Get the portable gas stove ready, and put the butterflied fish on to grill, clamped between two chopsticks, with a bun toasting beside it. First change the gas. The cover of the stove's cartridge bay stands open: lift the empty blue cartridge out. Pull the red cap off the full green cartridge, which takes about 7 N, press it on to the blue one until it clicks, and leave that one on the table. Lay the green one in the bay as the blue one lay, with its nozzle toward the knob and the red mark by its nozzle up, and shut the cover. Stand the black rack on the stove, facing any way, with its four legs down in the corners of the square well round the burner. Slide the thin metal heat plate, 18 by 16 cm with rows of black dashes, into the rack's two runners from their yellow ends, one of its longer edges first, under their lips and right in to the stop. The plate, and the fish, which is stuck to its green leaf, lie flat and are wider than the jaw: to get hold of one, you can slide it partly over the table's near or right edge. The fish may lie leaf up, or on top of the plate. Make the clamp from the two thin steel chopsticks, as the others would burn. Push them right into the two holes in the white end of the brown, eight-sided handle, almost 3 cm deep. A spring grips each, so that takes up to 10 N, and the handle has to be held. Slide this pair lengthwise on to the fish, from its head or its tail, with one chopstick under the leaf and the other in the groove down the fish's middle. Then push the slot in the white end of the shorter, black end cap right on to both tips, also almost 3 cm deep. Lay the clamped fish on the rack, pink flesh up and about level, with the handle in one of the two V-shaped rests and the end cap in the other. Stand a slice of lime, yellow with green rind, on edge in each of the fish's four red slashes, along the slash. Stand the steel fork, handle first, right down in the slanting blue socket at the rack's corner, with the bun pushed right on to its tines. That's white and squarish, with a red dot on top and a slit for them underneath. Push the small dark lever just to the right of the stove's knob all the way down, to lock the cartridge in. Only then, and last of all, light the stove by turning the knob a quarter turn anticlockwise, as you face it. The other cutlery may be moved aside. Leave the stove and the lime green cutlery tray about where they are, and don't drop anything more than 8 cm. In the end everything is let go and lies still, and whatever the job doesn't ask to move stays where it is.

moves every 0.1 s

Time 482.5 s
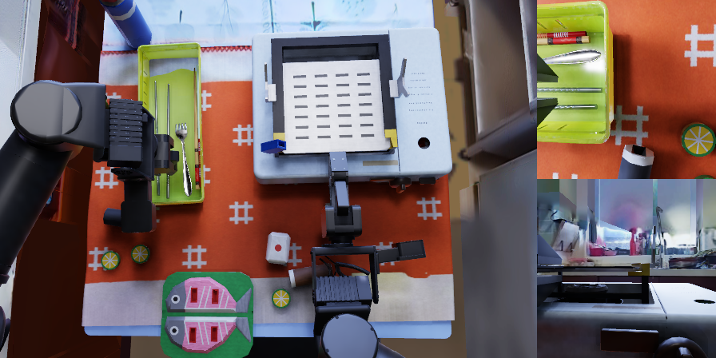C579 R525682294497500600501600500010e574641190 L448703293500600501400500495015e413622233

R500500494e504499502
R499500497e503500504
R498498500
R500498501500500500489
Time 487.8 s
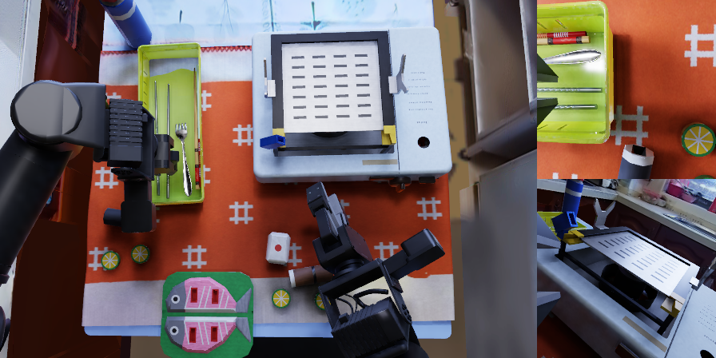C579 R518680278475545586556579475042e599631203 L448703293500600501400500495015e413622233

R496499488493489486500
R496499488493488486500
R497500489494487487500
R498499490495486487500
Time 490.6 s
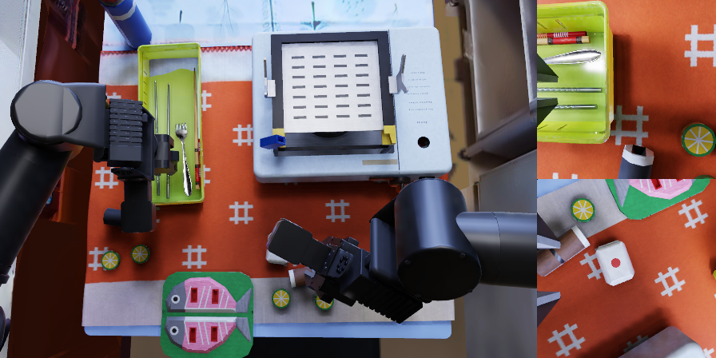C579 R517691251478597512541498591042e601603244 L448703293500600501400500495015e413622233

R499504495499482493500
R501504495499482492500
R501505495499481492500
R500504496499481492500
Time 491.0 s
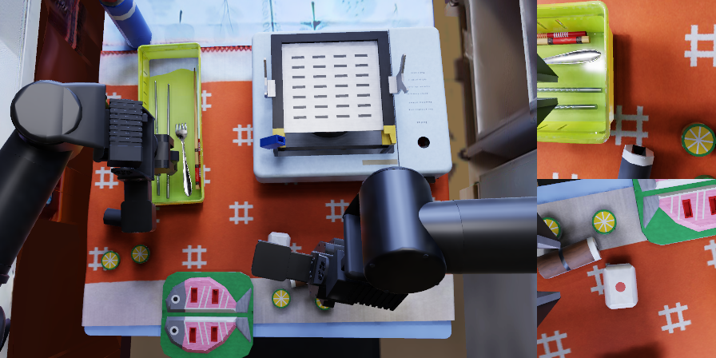C579 R518693248488599504512498599042e592602252 L448703293500600501400500495015e413622233

R501504496499483493500
R501504496499485493500
R502503497499488494500
R501503497499488495500e480485515
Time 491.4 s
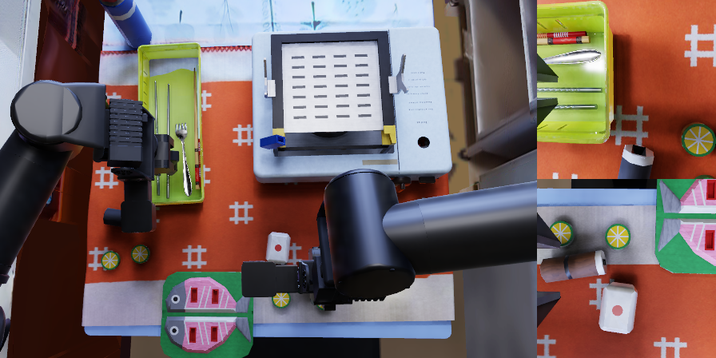C579 R518694246494600500495499600042e585600256 L448703293500600501400500495015e413622233

R502503497500486494500e477482516
R503503499500488494500
R502501501500494497500
R502500502
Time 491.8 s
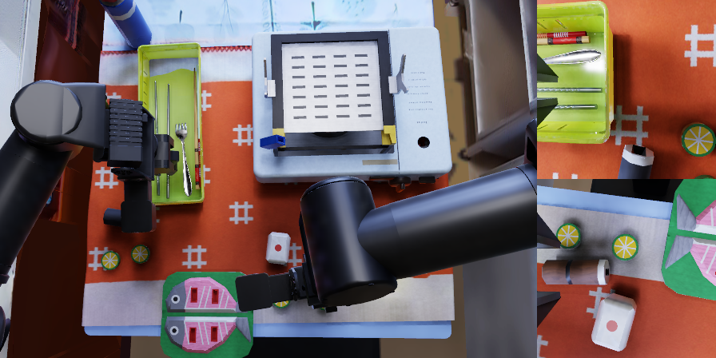C579 R518695246500600500483500598042e578595260 L448703293500600501400500495015e413622233

hold
hold
hold
R501509500 L500510500
R501517501 L500520501499501500500
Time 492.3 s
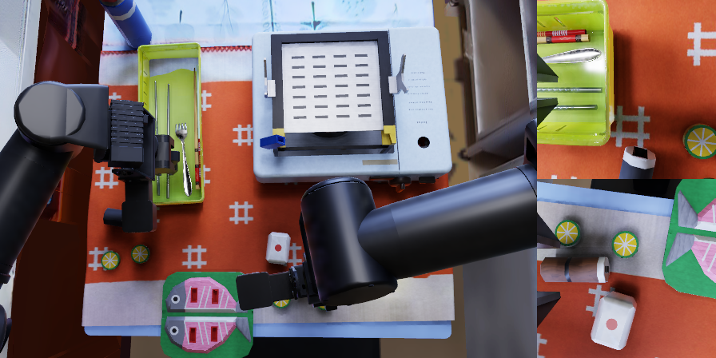C579 R518697247500600500482500598042e578596260 L448706293500600501400500495015e414622233

R501515499 L500516500
R500514498 L500507501
R499515499 L500505501
R501515498 L500506500
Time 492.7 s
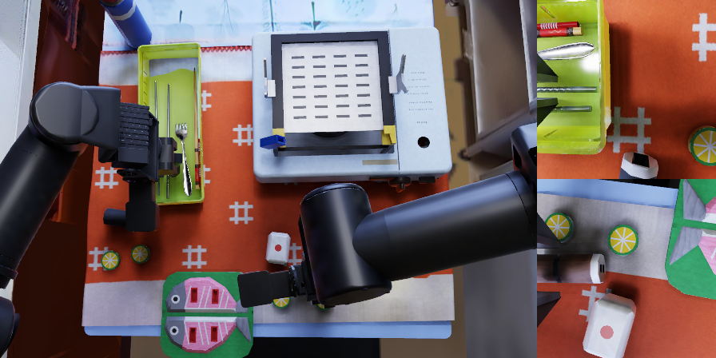C579 R519703247500600500482500598042e577598259 L449710293500600500400500496015e416622235

R501509498 L500503500
R500507499
R500507500
R500508499
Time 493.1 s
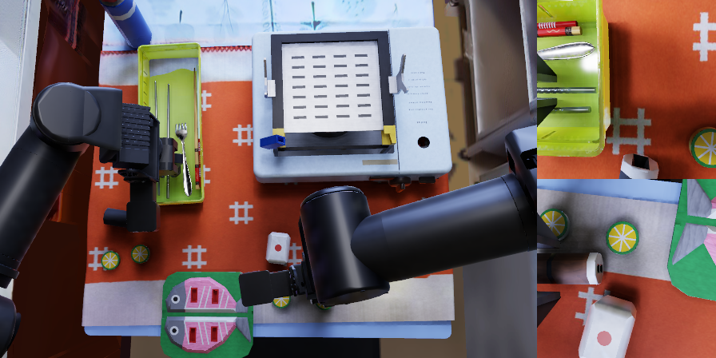C579 R519705247500600500482500598042e576599259 L449710293500600500400500496015e416622235

R500508498
R500507498
R500507499
R500506500
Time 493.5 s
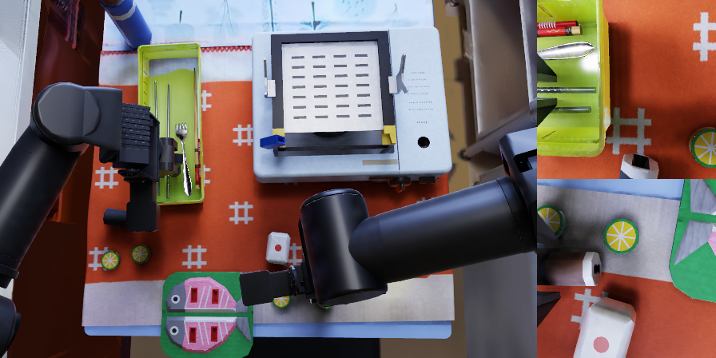C579 R519708247500600500482500598042e576600259 L448710293500600500400500496015e416622235

R500504499500500500460 L500501500500500500485
R500502499500500500460 L500501500500500500485
R500501499500500500470 L500501499500500500492
R500501499500500500470
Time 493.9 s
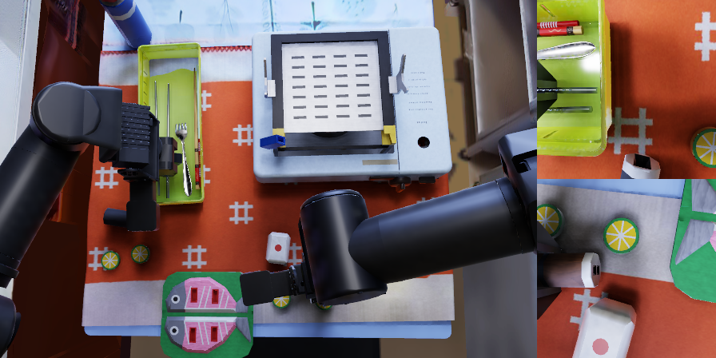C579 R519708247500600500482500598030e576600259 L448710293500600500400500496005e415622235

R500501499500500500470
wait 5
R499478497498501501490 L500477499
R498455495497502502490 L500454499
R492456502494506506490 L505451502502499492496
R489469504490510509490 L510460500502499486496
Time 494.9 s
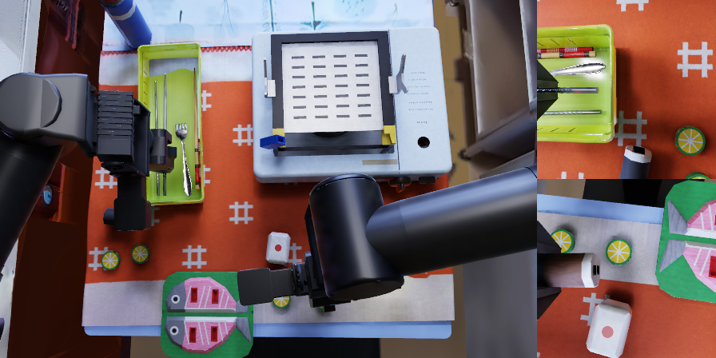C579 R517695244495599492488508599030e582595259 L451695292507600500400507495005e411621232

R492479504488511510490 L510473497502499483496
R492482504487511510490 L512481498503499482496
R493485504487511509490 L513484496502499482496
R492487505488512509490 L514484496502499482496
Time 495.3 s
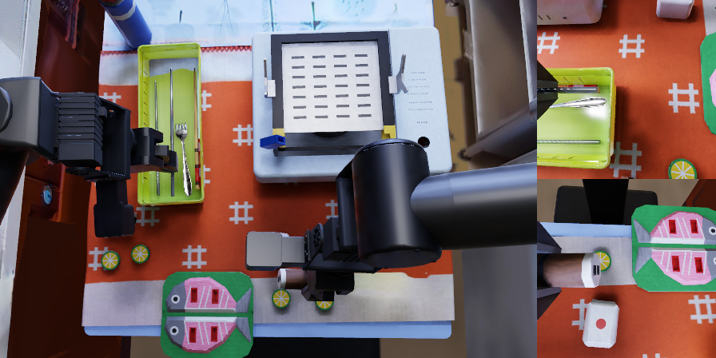C579 R513688244478594475500526597030e591591257 L457687291533594503406533495005e406621227

R492488505488512509490 L513484496502498481496
R492489504487511509490 L513485496502498481496e487496489
R492490503487511509490 L512485496502499482496e487495490
R492491502487512509490e515509487 L511485496502500483496
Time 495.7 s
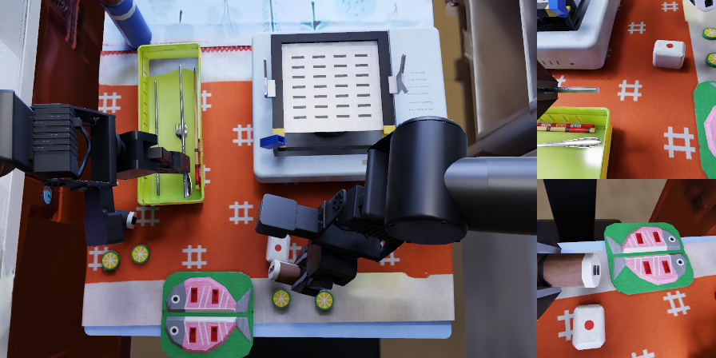C579 R509683245462584463510544589030e597592254 L463680289558582506419558495005e402620223

R492491502487512509490e514511487 L513484496502499482496
R492490502487512509490 L513484496501498482496
R492490502487511509490 L513485495501499482496
R492490502486511510490 L514485496502499482496e495499492
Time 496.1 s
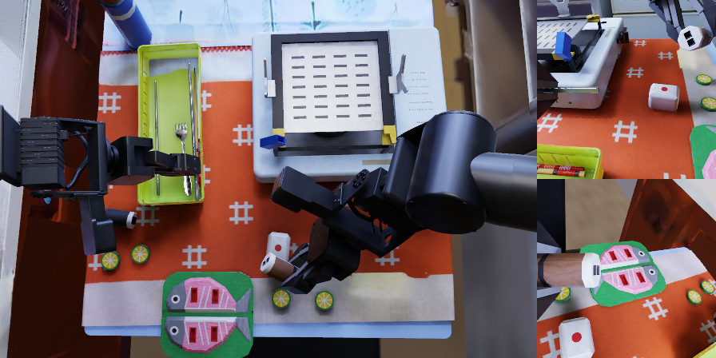C579 R506679245445570455516562577030e602595249 L469673288577563509437578495005e401622219

R492491502486511510490 L514485496502498481496e494498492
R493491503487512509490 L512486495502499482496
R492491502487512509490 L513486495501499482496
R493491502487511509490 L514484496501499482496
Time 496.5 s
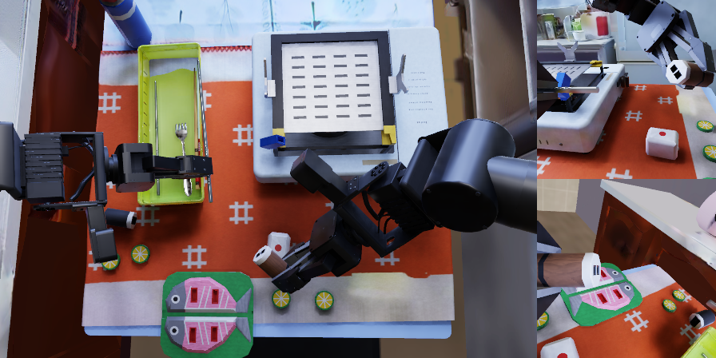C579 R502674246429552453517578561030e604598245 L475667286591540512460592497005e400623216

R493491502486511509490 L514485496501499482496
R492490502486511509490 L514485496502499481496e502503496
R492491502487511509490 L518486496502499482496e503504496
R493491502487511509490 L520489493501500485496
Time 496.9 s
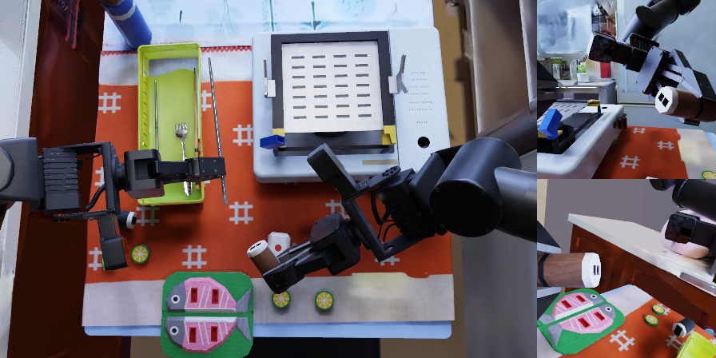C579 R498670246416533457513590542030e606603242 L481661284598515514485599499005e402625214

R493491502486511509490 L525493493500500490496
R493491502487510509490e502516485 L526499494500500496496
R496495501492507505490e502512488 L518498496
R496495501492507505490 L509497491
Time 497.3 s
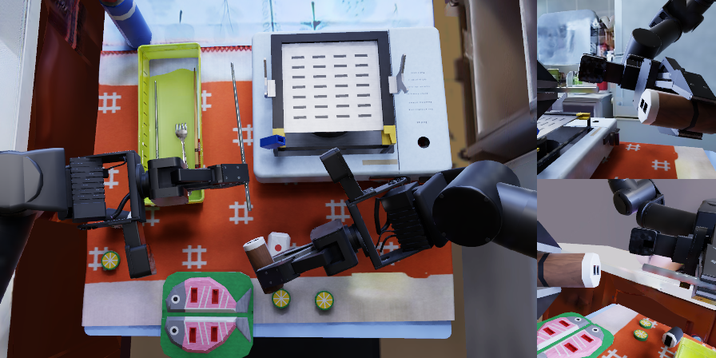C579 R495666247409518464508596527030e606607237 L489660281599509514491600499005e405628212

R495493502491508507490 L505498488
R496495501492507506490 L503499488
R496495501491507505490 L501499494
R495493503491507506490
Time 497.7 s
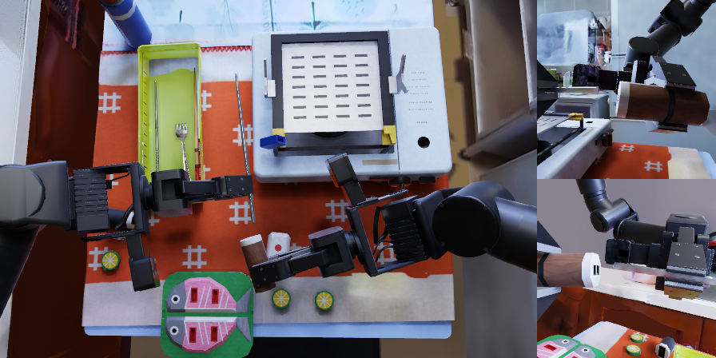C579 R493663247404505472501599514030e606610234 L490660278599509513491600499005e405628208

R496494502492507506490 L500498501
R497497501495504504490 L499498502
R498497500495503503490 L499498502
R497495502494505504490 L499498502
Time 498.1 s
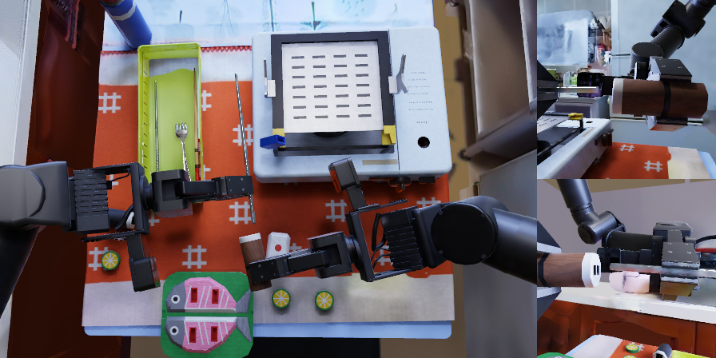C579 R492662248403498478496600506030e606612232 L491660278599509513491600499005e405628208

R496495501494505505490 L499498502
R496495500493505505490 L499498502
R497496501495504503490 L500498501
R498499500
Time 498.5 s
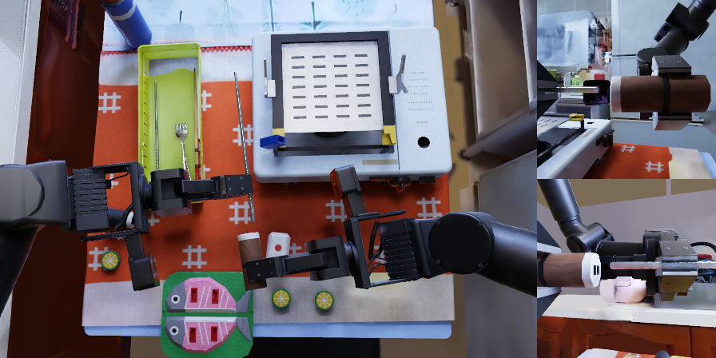C579 R491660248402492484492600499030e606614230 L490660278599509514491600499005e405628208

hold
hold
hold
L499501497
L498502495
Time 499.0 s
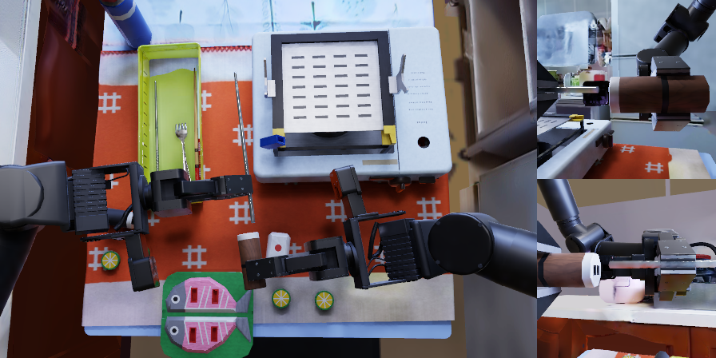C579 R491660248402491484492600499030e606614230 L490660277599508514492600499005e405628208

L497503493
L497503493
L499502494
L500501494
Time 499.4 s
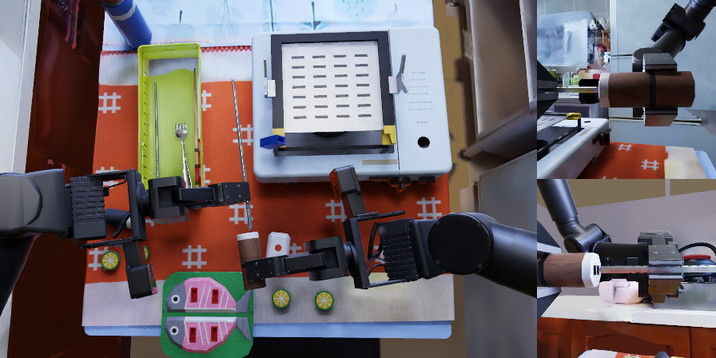C579 R491660248402491484491600499030e606614230 L489661275599508514492600499005e404628206

L501501494
L501501495
L501500494
L501500493
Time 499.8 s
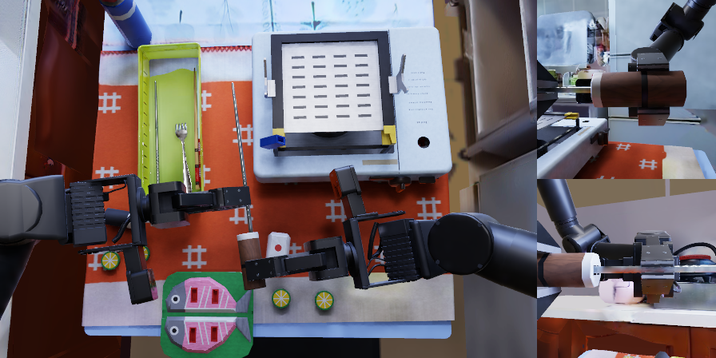C579 R491660248402491484491600499030e606614230 L490661273599509514491600499005e403628204

L501501493
L501501497
L501500498
L501500498
L501500498
L501500498
L501500498
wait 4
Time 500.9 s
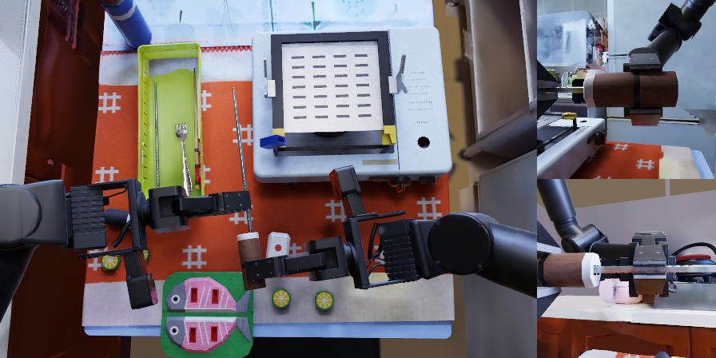C579 R491660248402491484491600499030e606614230 L490661272599509514491600499005e403628202

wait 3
L499501495499498500496
L498501490497497500496
L499502488497498499496
L500501489
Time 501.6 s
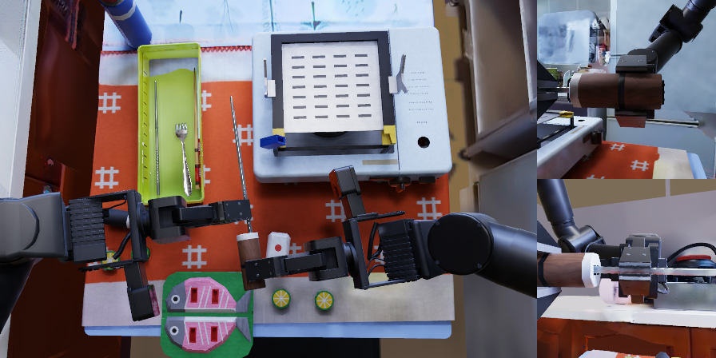C579 R491660248402491484491600498030e606614230 L490661269598508516492600496005e402628199

L500501492
L499501496
L500501496
L500501494
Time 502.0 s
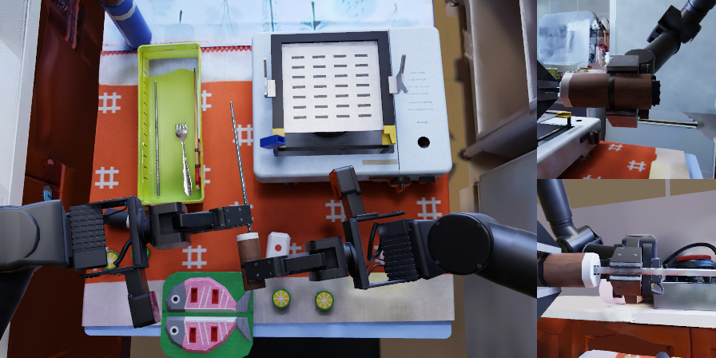C579 R491660248402491484491600498030e606614230 L490661267598508517493600496005e401628196

L500501492
L501501491
R501500502 L501501492
R501500503 L501501493
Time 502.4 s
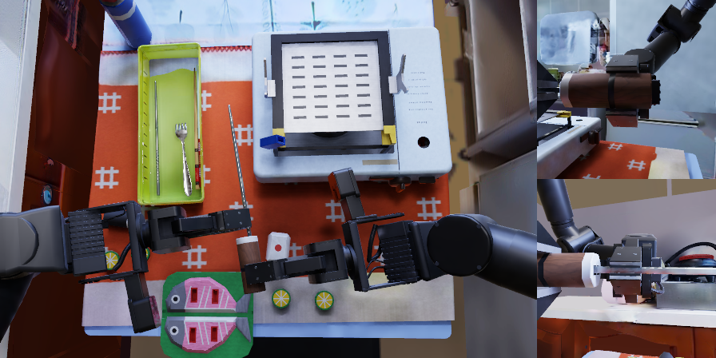C579 R491660247402491483491600498030e606614230 L490661266598508518492600496005e401628195

R501500504 L502501494
R501500505 L502501495
R501500505 L502501495
R501500505 L502501495
R501500505 L502501495
R501500505 L502501495
R501500505 L502501495
R501500505 L502501492
R501500505 L502501490498502500496
R501500505 L502501490
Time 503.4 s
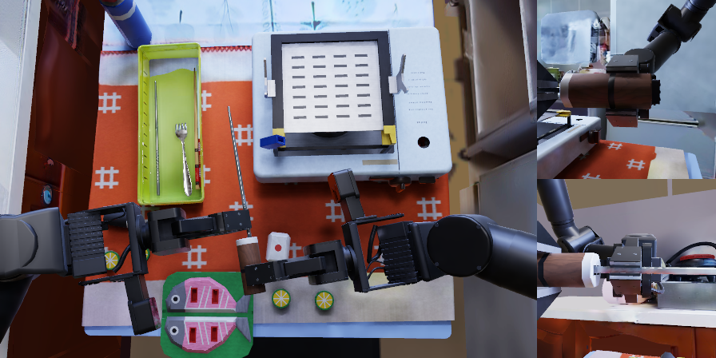C579 R491660246402491483491600498030e606614230 L490661265598509518492600496005e401628194

R501500506 L502501491
R501500506 L502501494
R501500506 L501500497500501500496
R501500506 L500500499
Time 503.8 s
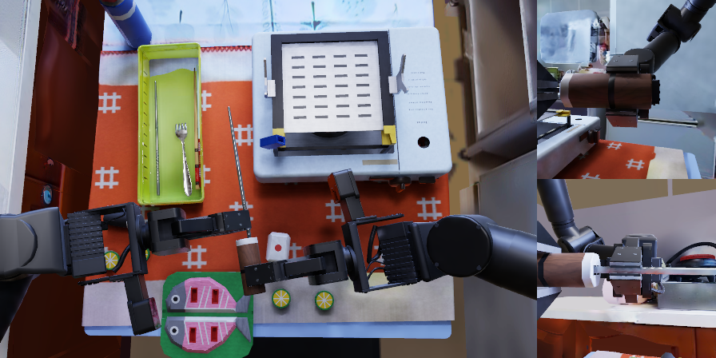C579 R491660246402491483491600498030e606614230 L490661265598509518492600496005e401628194

R501500506 L500500502
R501500506 L499500504500500499496
R501500505 L499500504
R501501504 L499501503501500500514
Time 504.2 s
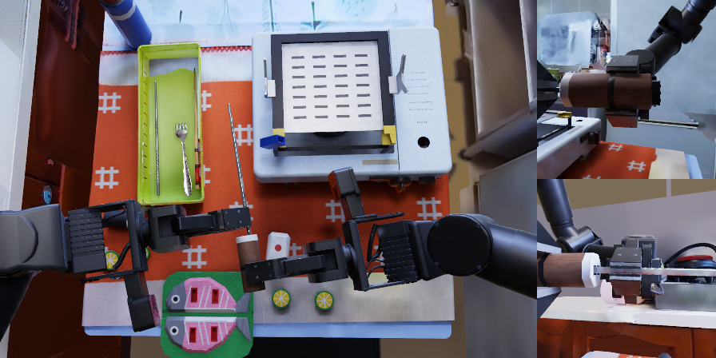C579 R490660247402491484491600498030e606614230 L490661266598508517493600496005e401628195

R501501503 L499501502501500500510
L499501501500500500507
R500500498 L498500502
R500500497 L498500503
